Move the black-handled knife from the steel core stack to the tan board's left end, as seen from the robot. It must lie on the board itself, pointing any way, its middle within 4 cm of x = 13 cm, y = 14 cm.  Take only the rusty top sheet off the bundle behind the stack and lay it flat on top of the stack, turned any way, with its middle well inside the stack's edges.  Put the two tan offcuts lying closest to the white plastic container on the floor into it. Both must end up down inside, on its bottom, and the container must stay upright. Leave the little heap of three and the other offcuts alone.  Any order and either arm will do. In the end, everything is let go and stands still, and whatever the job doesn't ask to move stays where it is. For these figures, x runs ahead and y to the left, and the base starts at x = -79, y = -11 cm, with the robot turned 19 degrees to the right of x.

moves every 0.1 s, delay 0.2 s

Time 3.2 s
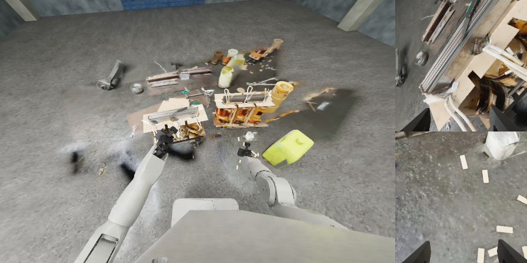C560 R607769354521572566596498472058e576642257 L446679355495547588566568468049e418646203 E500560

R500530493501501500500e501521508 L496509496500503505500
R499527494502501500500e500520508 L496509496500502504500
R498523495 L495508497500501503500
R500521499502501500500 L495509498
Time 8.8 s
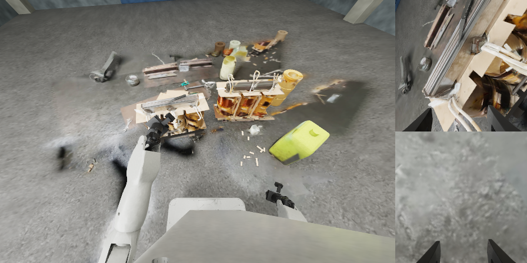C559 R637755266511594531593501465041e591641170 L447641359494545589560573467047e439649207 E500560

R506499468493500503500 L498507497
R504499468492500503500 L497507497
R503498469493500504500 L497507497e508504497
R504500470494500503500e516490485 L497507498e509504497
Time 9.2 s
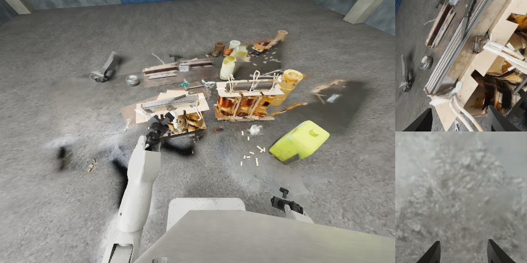C559 R641753255507598521593500464041e595637165 L447641359494545589560573467047e442650207 E500560

R504500477495500502500e515491488 L499507498
R506500480495499501500 L499505499
R502500484496500502500 L498505498
R500501486497500502500 L497505498
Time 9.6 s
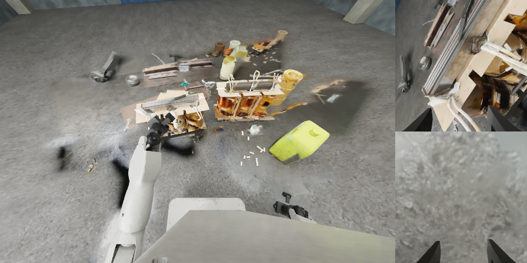C559 R643752246504599513594501465041e600634161 L448642359494546589560572466047e444650207 E500560

R499501487 L497506499
R500502486498501502500 L497506499
R500502485497501502500e511494493 L497505499e507504499
R499502487497500502500e513494493 L498504499e508504499
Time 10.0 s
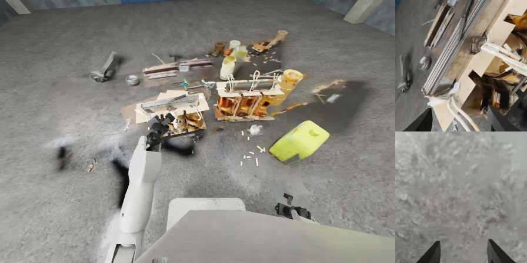C559 R644752243503599510594501465041e602632160 L448642359495546589560572466047e444650207 E500560

R503501488 L498505499
R503501491 L499505499
R499502493 L498505498
R497503495 L498505498
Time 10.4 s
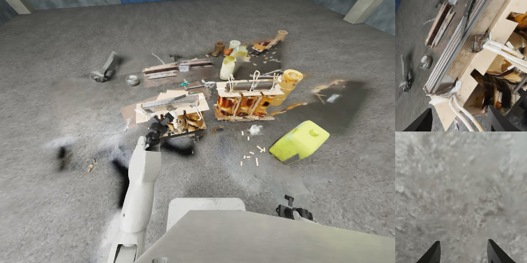C559 R645751240501600508594501465041e606630159 L447641359494546589560573467047e446650207 E500560

R497503495 L499505499
R497503495 L499506499
R497503495 L498505499
R497503495 L498505499
R497503495 L498505499
R498503497 L498505498
R499503499 L498505499
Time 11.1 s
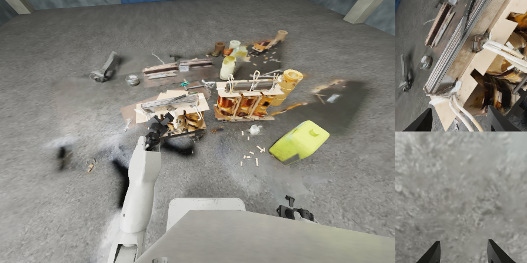C559 R645751240501600508594501465041e606630159 L447641359494546589560573467047e446650207 E500560

L499505499
L499504499
L498504499
L498504499
L499504499
L499504499
L499504499
L499504499
L499504499
L498504499
L498504499 B505499502
L499504499 B509497504
L500504499 B514496505
L499504499 B517495506
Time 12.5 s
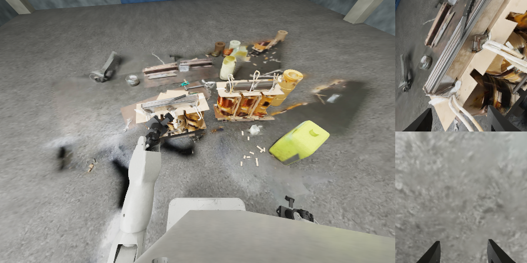C559 R644751239501600507594502465041e606630159 L447641359494546589560573467047e446650207 E500560

L499503499 B519494506
L499503499 B519494506
L499503500 B519493505
L500503500 B519493505
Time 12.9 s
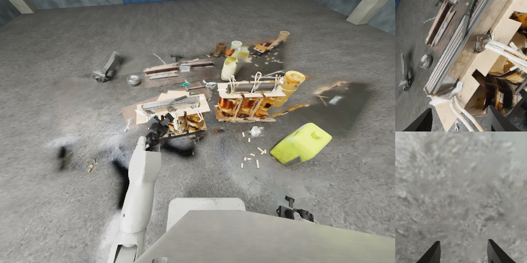C559 R645751236501600507594502465041e606630156 L448642356494546589560573466047e447650204 E500560

L500503500 B519493505
L500502500 B519494506
L499502500 B519494506
L499502500 B519494505
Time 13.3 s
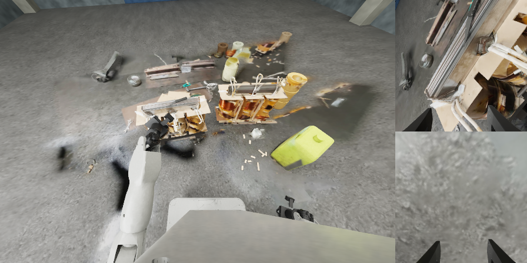C559 R645751236501600507594502465041e606629156 L447641356494546589560572466047e446650204 E500560

L499502500 B519493505
L500502500 B519493505
L500502500 B518493506
L500502500 B518494506
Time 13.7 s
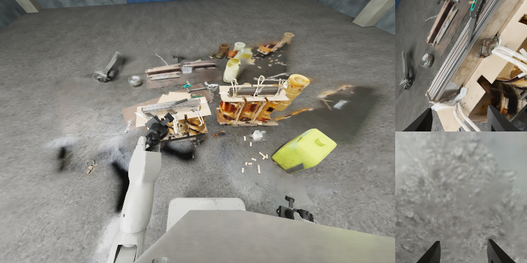C559 R640751234501600507593502464041e600630154 L445642356495546589560572465047e441650204 E500560

L500502500 B518494506
L500502500 B519494506
L499502500 B519494505
L500502500 B519493505
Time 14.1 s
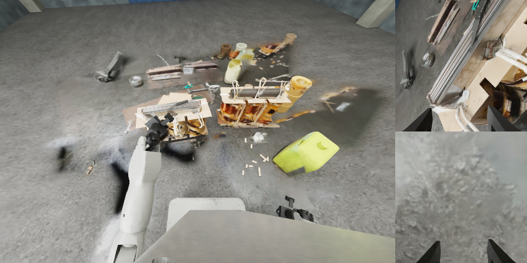C560 R642751234501600507594502465041e604630154 L444642353494546589560573467047e444651202 E500560

L500503500 B519493505
L500503500 B519493506
L500502500 B519493506
B519494505
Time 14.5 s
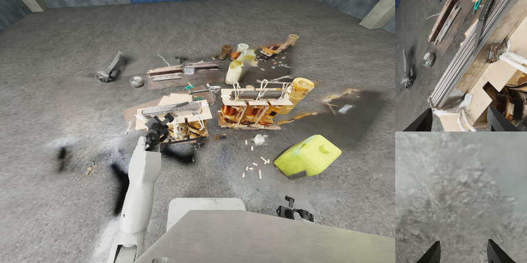C559 R644750233501600507593502464041e605629154 L448641355495546589560573466047e446649203 E500560

L500502500 B519494506
L500502500 B518494505
L500503500 B518494505
L500502500 B518493506
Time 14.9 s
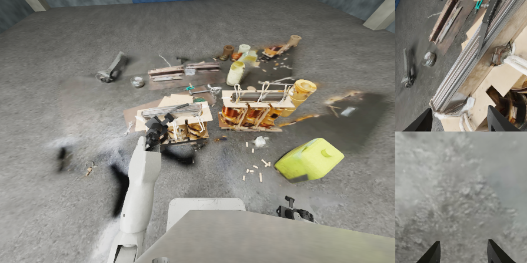C559 R640755238501600507594502465041e601634157 L443646357494546589560573466047e441654206 E500560

L500502500 B519493506
L500502500 B519493506
L500503500 B519493506
L500502500 B519494505
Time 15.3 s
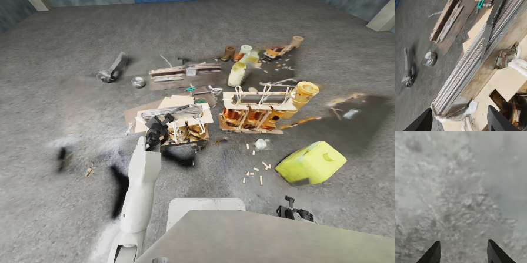C559 R640750236501600507594502465041e601629156 L443641356494546589560573466047e442649205 E500560

B519494505
L500502500 B519494505
L500502500 B519494505
L500502500 B519493506
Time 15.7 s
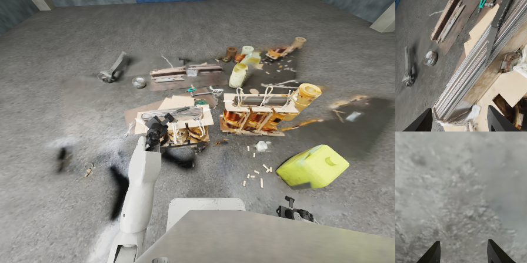C559 R642750236501600507594502465041e603629156 L445641356494546589560573466047e443650204 E500560

L500502500 B518493506
L500502500 B518493506
L500503500 B518493506
L500502500 B519494505
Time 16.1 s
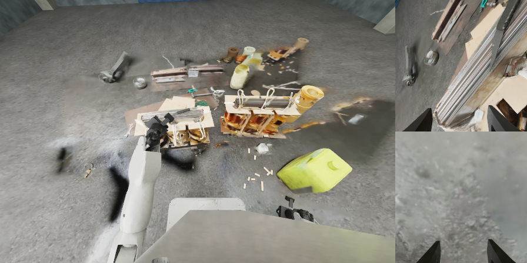C559 R637752240501600507594502465041e598631160 L440643360494546589560573466047e439651208 E500560

L500502500 B519494505
L500502500 B519494505
L500502500 B519494505
L500502500 B519493506
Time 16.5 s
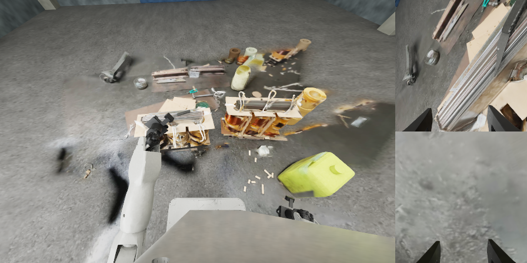C559 R644752238501600507594502465041e605631157 L446643357494546589560573466047e445651205 E500560

L500502500 B519493506
L500503500 B519493506
L500503500 B518493506
L500502500 B518494505
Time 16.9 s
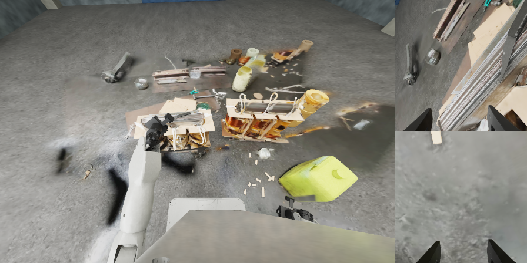C559 R644752237501600507594502465041e606631156 L447643356494546589560573467047e446651204 E500560

B518494505
B518494505
L500502500 B519493505
L500503500 B519493506
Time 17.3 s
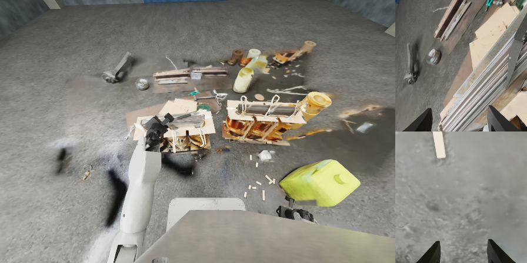C560 R644753234501600507593502464041e604632154 L447644355495546589560573466047e445652203 E500560

L500502500 B519493506
L500502500 B519493506
L500502500 B519494506
L500502500 B519494505
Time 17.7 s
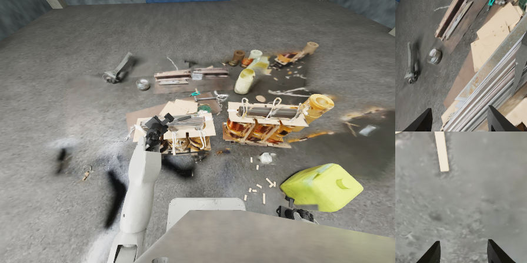C558 R639748239501600507593502464041e600626159 L442638360494546589560573466047e440647208 E500560

L500502500 B518494505
L500502500 B518494505
L500502500 B518493505
L500502500 B519493506
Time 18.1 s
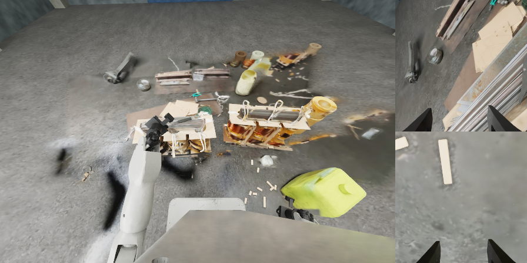C559 R641751234501600507593502464041e602630154 L445642356495546589560573466047e443650204 E500560

L500502500 B519493506
L500503500 B519493506
L500502500 B519494506
L500502500 B518494505
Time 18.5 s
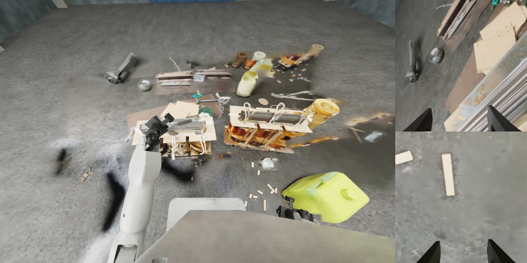C559 R638749235501600507593502463041e598628155 L443640358496546589559573465047e439649206 E500560

L500502500 B518494505
L500502500 B518493505
L500502500 B519493505
L500502500 B519493506
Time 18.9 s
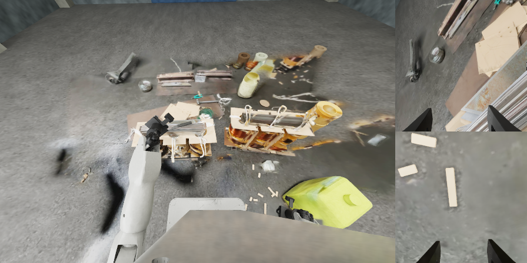C559 R643749235501600507594502465041e604628155 L445640355494546589560573466047e444649204 E500560

L499502500 B519493506
L500502500 B519494506
L500503500 B518494506
L500503500 B518494505
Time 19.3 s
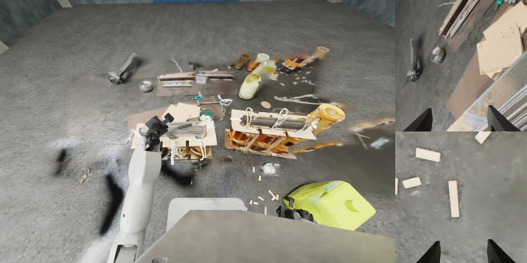C560 R642751234501600507593502464041e603629154 L446641355495546589560573466047e444650203 E500560

L500502500 B518494505
B519493505
B519493506
L500502500 B519493506
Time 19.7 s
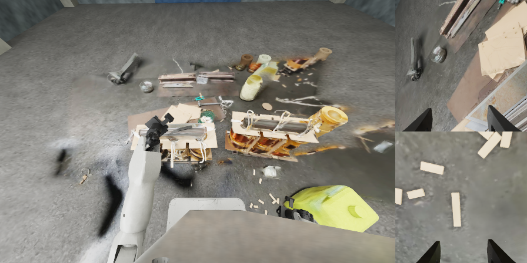C559 R639752236501600507594502465041e600630156 L442642356494546589560573466047e441651204 E500560

L500502500 B519493506
L500503500 B518493506
L500502500 B518494505
L500502500 B518494505
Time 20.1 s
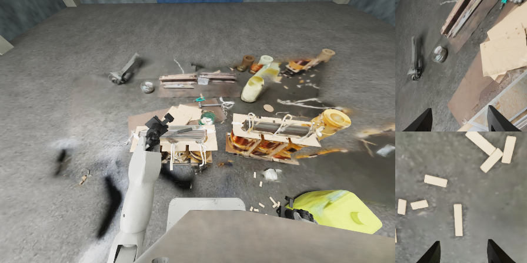C559 R643753235501600507594502465041e604632155 L446644355494546589560573466047e445652203 E500560

L500502500 B518494505
L500502500 B519494505
L500502500 B519493506
L500502500 B519493506
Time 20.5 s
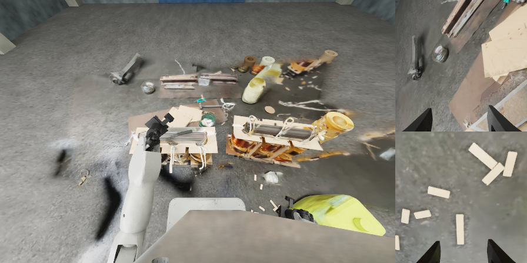C559 R641752236501600507594502465041e602631155 L444643355494546589560573466047e443651203 E500560

L500502500 B519493506
L500502500 B518493506
L500503500 B518494505
L500503500 B518494505
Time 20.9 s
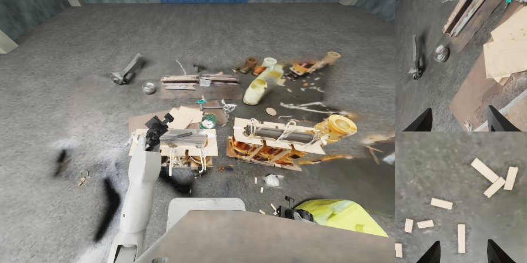C559 R640749238501600507593502464041e600628158 L443640359495546589560573466047e441648207 E500560

L500502500 B518494505
B519493505
B519493506
L500502500 B519493506
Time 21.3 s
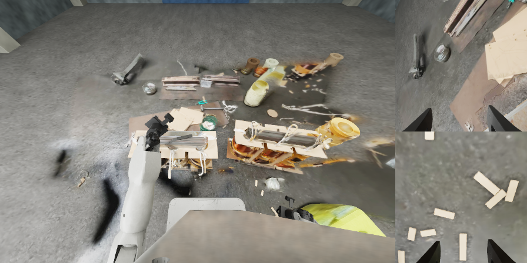C559 R643750238501600507594502465041e604629157 L445641358494546589560573466047e444649206 E500560

L500502500 B519493506
L500502500 B518494506
L500503500 B518494505
L500502500 B518494505
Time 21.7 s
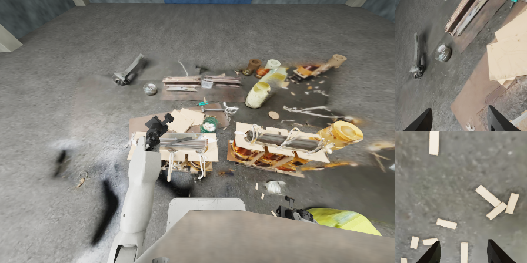C559 R641751237501600507594502465041e602630156 L443642356494546589560573467047e443651204 E500560

L500502500 B518493505
B519493505
L500502500 B519493506
L500502500 B519493506
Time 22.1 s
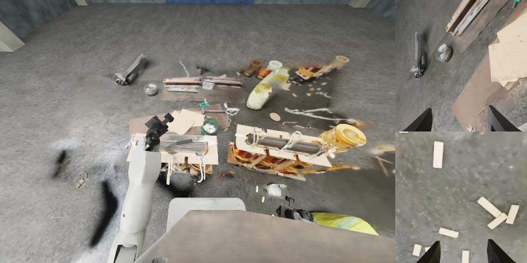C559 R644750238501600507594502465041e605629157 L447641357494546589560573466047e445649206 E500560

L500502500 B519494506
L500502500 B518494506
L500502500 B518494505
L500502500 B518494505
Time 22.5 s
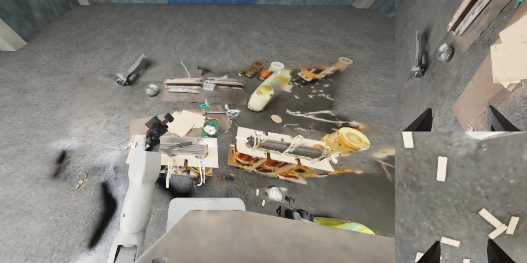C559 R639749237501600507593502464041e599628157 L442640358495546589560573466047e440649206 E500560

L500502500 B518494505
L500502500 B519494506
L500502500 B519494506
L500502500 B519494506
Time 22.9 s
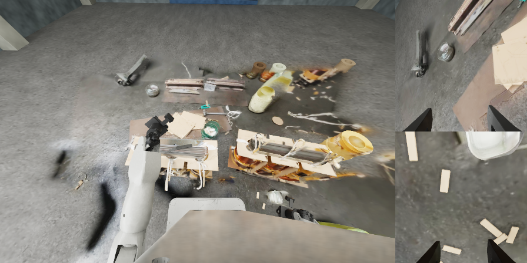C559 R639754236501600507593502464041e600632156 L443644357495546589560573466047e440653206 E500560

L500503500 B519494506
L500502500 B519494505
L500502500 B518494505
L500502500 B518494505
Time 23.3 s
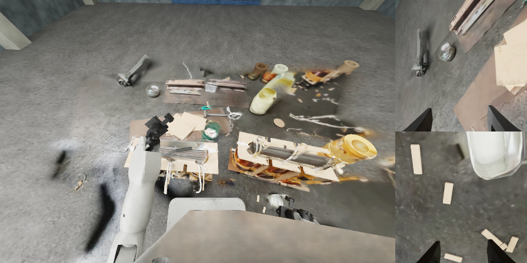C559 R643750239501600507594502465041e604629158 L446640359494546589560573466047e444649207 E500560

L500502500 B518494505
L500502500 B519494506
L500502500 B519494506
L500502500 B519495505
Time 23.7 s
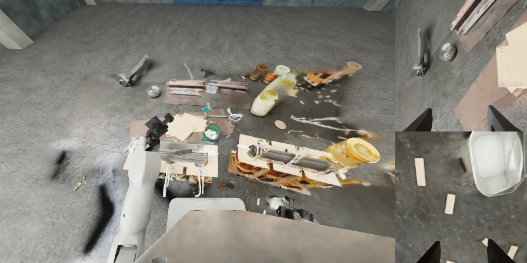C559 R643752234501600507594502465041e604631154 L446642354494546589560573466047e444651203 E500560

L499502500 B519495505
L500502500 B519495506
L500502500 B519495506
L500503500 B514497504
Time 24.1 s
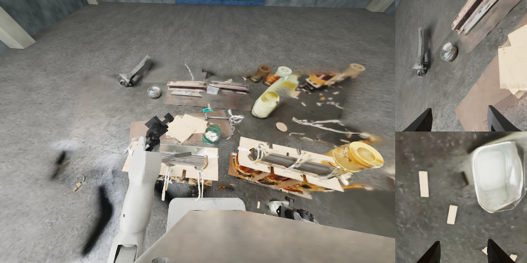C559 R643749238501600507594502465041e604628158 L445640357494546589560573467047e444649205 E500560

L500503500 B509498502
L500502500 B505500501
L500502500
L500502500
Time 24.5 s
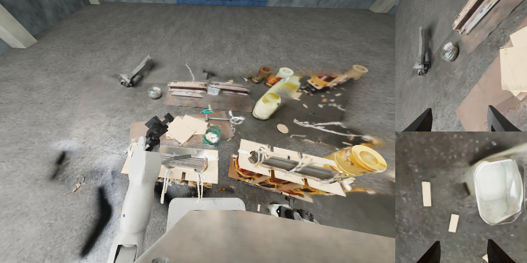C559 R642746235501600507594502465041e602625155 L444637355494546589560573466047e443645203 E500560

L500502500
R492508502499501500500 L500502500
R484514505 L500502500
R473521509497501500500 L500502500
R467525512497501501500 L500502500
R474520511e493513514 L501503500
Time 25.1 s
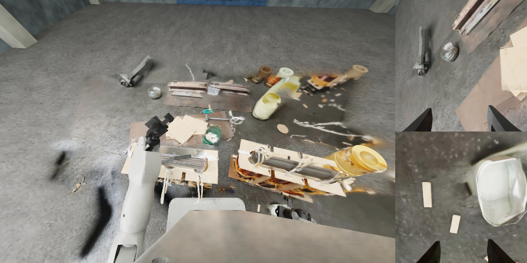C559 R639748235502600506593500464041e601626156 L444637355494546589560573466047e443645203 E500560

R478521511498502500500e496512515 L500503500
R482525509497502499500
R486525507497502499500
R487525511
